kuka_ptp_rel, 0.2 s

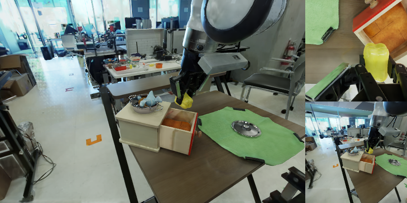R joints 12 38 5 -109 -9 159 14, 647 204 144, 19 6 -98, -17 99 3, 38. Camera 268 455 369, 83 -30 -46, -36 -93 -3

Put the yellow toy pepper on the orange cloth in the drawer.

PTP_REL {A1 0.59, A2 -0.25, A3 0.33, A4 -1.12, A5 -0.22, A6 1.30, A7 -0.40}
GRIP(0.0)
